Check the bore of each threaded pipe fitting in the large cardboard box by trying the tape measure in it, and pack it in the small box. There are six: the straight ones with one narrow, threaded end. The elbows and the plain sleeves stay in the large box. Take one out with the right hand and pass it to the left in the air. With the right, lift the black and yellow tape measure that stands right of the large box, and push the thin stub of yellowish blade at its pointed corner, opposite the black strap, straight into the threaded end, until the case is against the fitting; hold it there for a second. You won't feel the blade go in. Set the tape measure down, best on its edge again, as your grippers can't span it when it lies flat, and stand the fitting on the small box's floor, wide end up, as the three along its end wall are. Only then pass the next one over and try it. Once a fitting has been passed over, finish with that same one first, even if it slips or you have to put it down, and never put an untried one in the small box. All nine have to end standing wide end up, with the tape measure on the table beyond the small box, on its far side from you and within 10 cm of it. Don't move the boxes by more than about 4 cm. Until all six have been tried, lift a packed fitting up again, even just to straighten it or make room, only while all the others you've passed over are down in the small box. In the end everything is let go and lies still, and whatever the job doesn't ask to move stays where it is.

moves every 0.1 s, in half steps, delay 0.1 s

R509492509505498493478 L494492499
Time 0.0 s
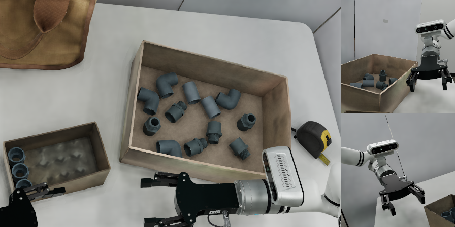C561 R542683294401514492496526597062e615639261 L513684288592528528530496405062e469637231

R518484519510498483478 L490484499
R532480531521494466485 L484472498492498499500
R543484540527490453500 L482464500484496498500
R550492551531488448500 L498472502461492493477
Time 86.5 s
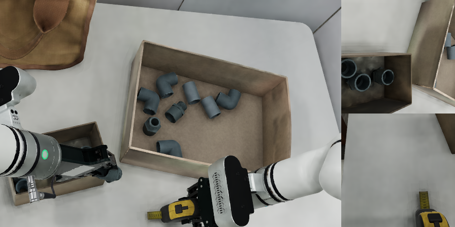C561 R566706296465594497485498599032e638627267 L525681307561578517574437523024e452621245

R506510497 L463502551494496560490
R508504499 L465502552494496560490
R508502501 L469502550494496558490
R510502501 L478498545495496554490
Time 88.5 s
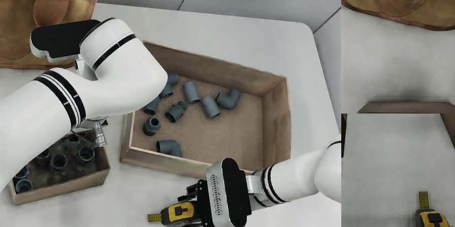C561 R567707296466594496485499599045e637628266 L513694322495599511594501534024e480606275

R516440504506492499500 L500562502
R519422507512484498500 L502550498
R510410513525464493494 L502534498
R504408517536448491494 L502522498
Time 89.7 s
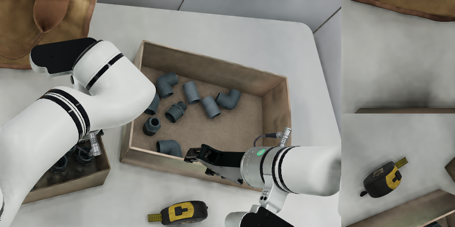C561 R563680312480593531407472524040e632611286 L513703323496599510594500533033e483609274

R463500548535438468500 L499404494501502490500
R466500546533442468500 L500406484503504480500
R471500532523458477500 L499436466503504466506
R477500519516472486500 L502460456504508454506
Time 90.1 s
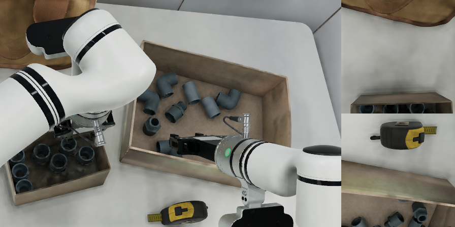C561 R559680321485589544402492482040e623606292 L516687320505599511595492531033e475605275

R489502507507486493500 L503476446503508446500
R494500501 L505476446504508444500
R496502497 L507478445504508442500
R496502497e499510496 L512476443506506442500
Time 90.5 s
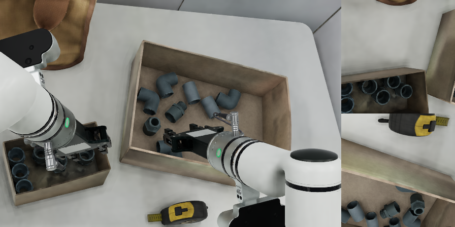C561 R556680324485586548405500470040e620605293 L520678310547588512586452519039e454614256

R496502497 L512476441506506442500
L516476442508506443500
L517476446506504442500
L519476446506504444500
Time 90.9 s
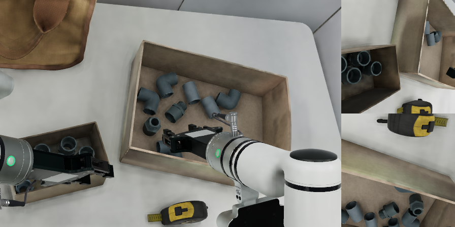C561 R556680324485586548405500470040e620606293 L523672299578561513560421509039e449623237

L518480460504504458500
L514486472502502472500
L508490489502500486500
L501498494
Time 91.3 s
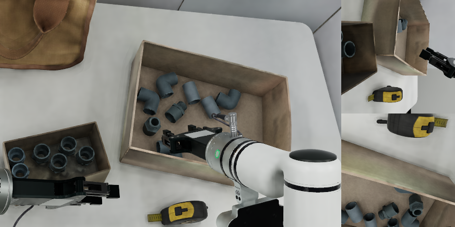C561 R556680324485586548405500470040e620606293 L526669292591539512538408504039e452628230

hold
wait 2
R499512508
R496526514
R491556525
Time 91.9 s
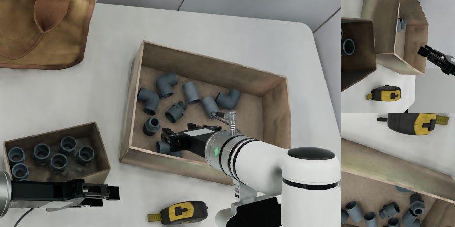C561 R556681325485586548405500470040e620606293 L526669291592538513537407505039e453628229

R485578534
R483582538
R479580536
R482566526
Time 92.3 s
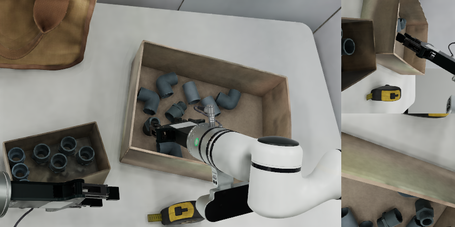C561 R554696334485586549404500471040e617612290 L526669291592537513537407505039e453628229

R486552516
R489532509
R494518503
R494508499500498500460
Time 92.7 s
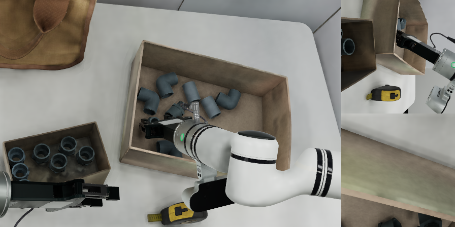C561 R552705338485586548404500471040e613616289 L526669291592537513537407505039e453628229

R498504500500498500460
R498502498500498500473
R500502498500500500481
R502502498500500500481
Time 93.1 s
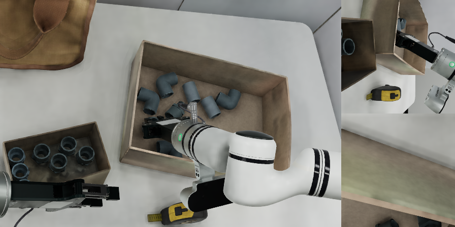C561 R551706338484586548405500470020e613616288 L526669291592537513537407505039e453628229

R500502498500500500481
R503484494
R503468490498502502490
R506432485489512521490
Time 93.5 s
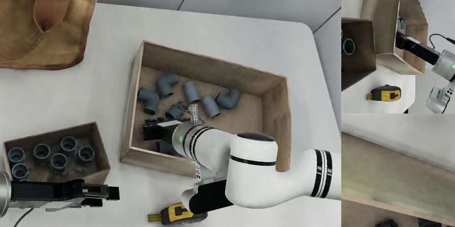C561 R551704336484587547405499470020e615615288 L526669291592537513537407505039e453628229

R507400481483522538490e590476492
R517404478470534555490e613486471
R516420468461542565490
R506448454452544568490
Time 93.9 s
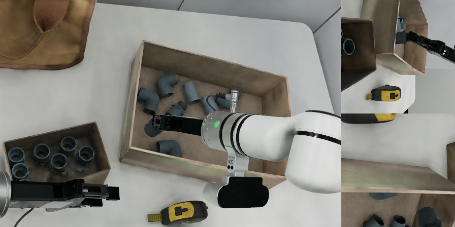C561 R550686330464585537407465490019e630612285 L526669291592537513537407505039e453628229

R493470445447542567490
R486484440441540567490
R482486439439538564490
R480488439431536561490
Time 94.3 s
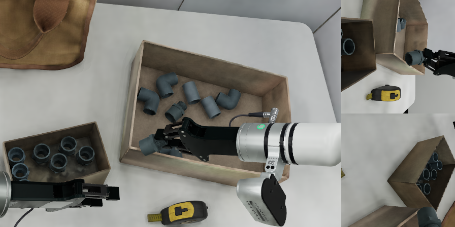C561 R548680320436574522432433528019e645616273 L526669291592537513537407505039e453628229

R476488436427532561490e490564422
R472486436423526560490e471568433
R469488427420518558490
R469482433422514554490
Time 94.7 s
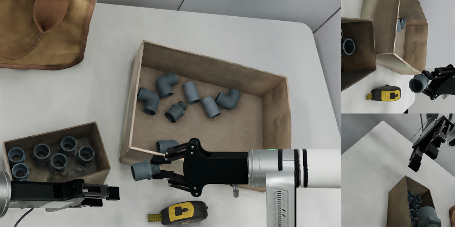C561 R545679307413549507471438573019e645627258 L526669291592537513537407505039e453628229

R470482437427510551490
R478484457446506539490
R482484471464502525490
R487486490484500514490
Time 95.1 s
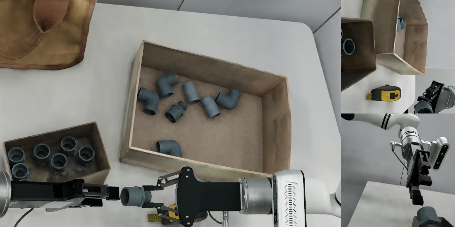C561 R540677294402517497493479598019e636635254 L526669291592537513537407505039e453628229

R494492499495500505490
R497494504
R499496504
R499496504
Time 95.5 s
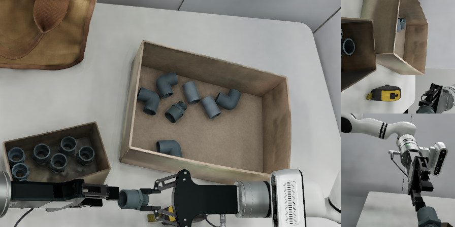C561 R539676293401513496493484598019e634636255 L526669291592537513537407505039e453628229

R499496504
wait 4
L508502501499502504500
L516506502497502508500
L526512501499502510500
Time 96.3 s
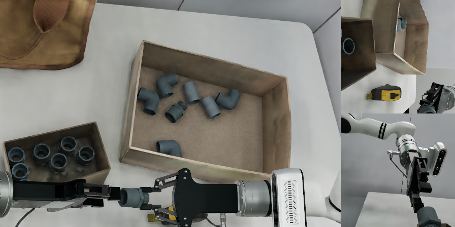C561 R539676293401513496494483598019e634636255 L526669291591539512539408505039e453628229

L534514503498502512500
L534514503499502508500
L530512504
L520512503
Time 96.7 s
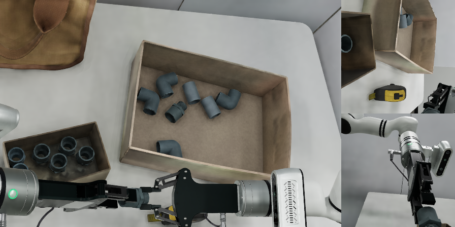C561 R539676293401513496494483598019e634636255 L532672292589544511544410505039e454629231

L516506502
L508504503500500502462
L504502501500500502462
L502500502500500500474
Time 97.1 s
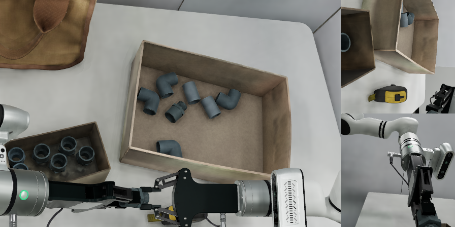C561 R539676293401513496494483598019e634636255 L535673292589545511545411506026e455630231

L502500500500500500476
L502500500500500500476
L500500500500500500476
R500500498500500500519
R500500500500500500519
R500502500500500500516
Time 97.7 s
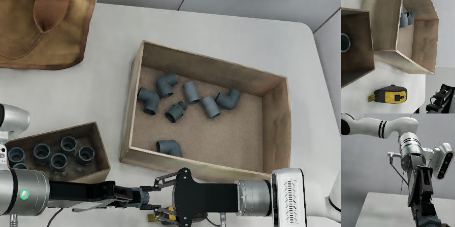C561 R539675294401513496494483598027e634636255 L535673292589545511545411506025e455630231

hold
hold
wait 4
R514502500
R526504501
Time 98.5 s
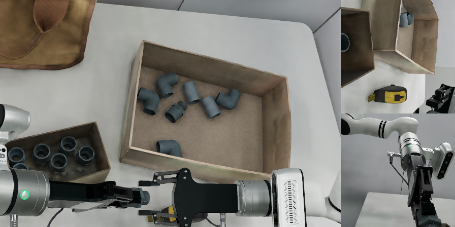C561 R539676293401513496494483598037e634636255 L535673292589545511544411506025e455630231

R546508506501500496500
R559510508501500492500
R563516511499502476515
R559522508499502460515
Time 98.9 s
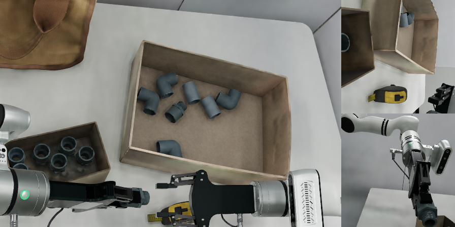C561 R547677294402517495493484598040e638633255 L535673292589545511544411506025e455630231

R556530506501502448509
R557536508500502439500
R557532510502502438500
R557530514504500438500e542424546
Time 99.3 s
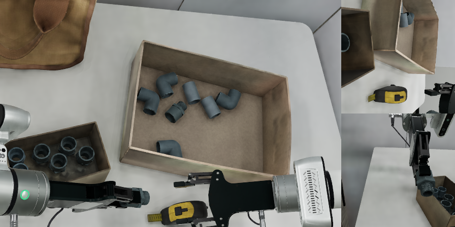C561 R557682294414551495489491599051e651622255 L535673292589545511544411506025e455630231

R555528513504500440500e522426561
R553526513504498440500
R551522513506498442500
R546518516505496446500
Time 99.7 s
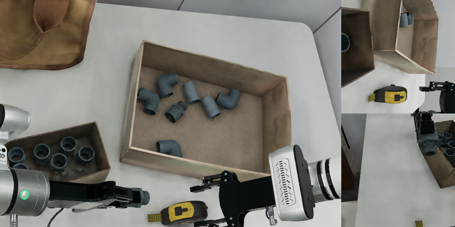C561 R565688294439579495489498599051e656609266 L535673292589545511544411506025e455630231

R535512511503496460500
R521506509503496474500
R508504499502498488500
hold
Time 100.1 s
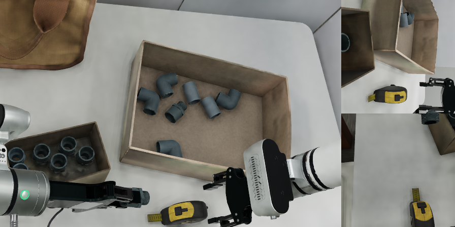C561 R573690297465594496488500599051e649601279 L535673292589545511544411506025e455630231

hold
hold
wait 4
R496512499
R492524499
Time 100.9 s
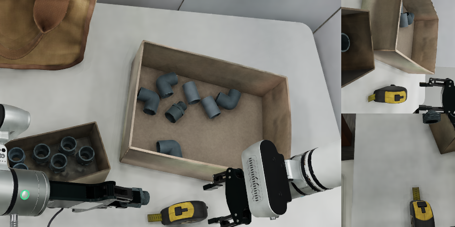C561 R573691296466594496487499599051e648602279 L535673292589545511544411506025e455630231

R482546498
R475562495500498500500
R473562492
R472554496
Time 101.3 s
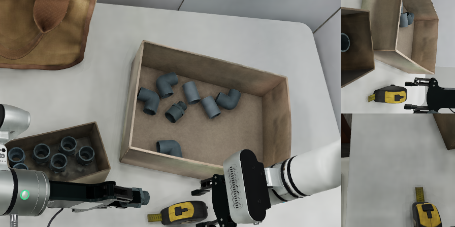C561 R570701296467594496486499599051e645607279 L535673292589545511544411506025e455630231

R482536498
R488520496
R496510499500500502460
R500504500500500500460
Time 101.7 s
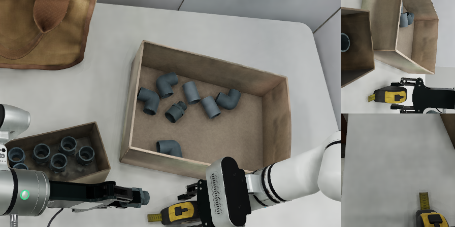C561 R567707295466594496486499599045e641612279 L535673292589545511544411506025e455630231

R500502500498502500460
R500500500500502500469
R500500500500500500469
R500500500500500500469
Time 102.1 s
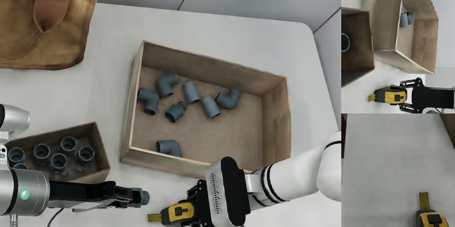C561 R567707295466594496486499599032e641612279 L535673292589545511544411506025e455630231

R500488500
R498476500499500504490
R493448505498500516490e528488484
R488428511497502526490
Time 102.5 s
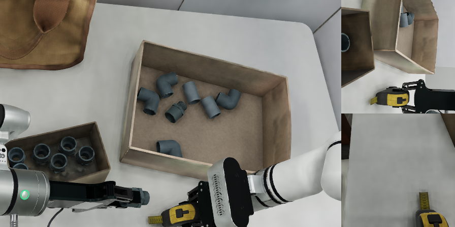C561 R566704295464593495485500599032e643611278 L535673292589545511544411506025e455630231

R489422509493502533490
R487418508495502540490
R484420512495504540490
R483424506493504535490
